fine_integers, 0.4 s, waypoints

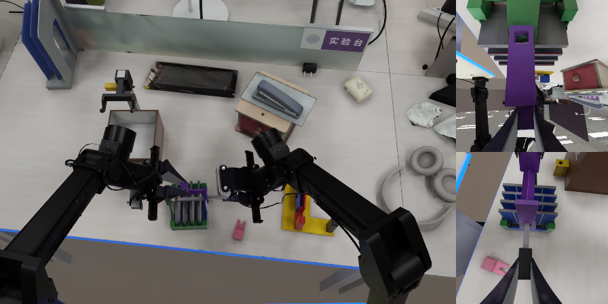R 316 -8 78, -4 63 -78, 100 6 -1, 17. L 312 102 143, 2 -77 -63, 100 4 -2, 20. Camera 1 0 953, 44 0 -90, -1 -100 -1
31588,-753,7786,-17639,-18687,-6204,1668,31247,10177,14339,16546,17337,-8055,1998

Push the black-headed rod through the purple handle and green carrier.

31775,300,7749,-17759,-18730,-6225,0,31243,10144,14398,16510,17340,-8013,0
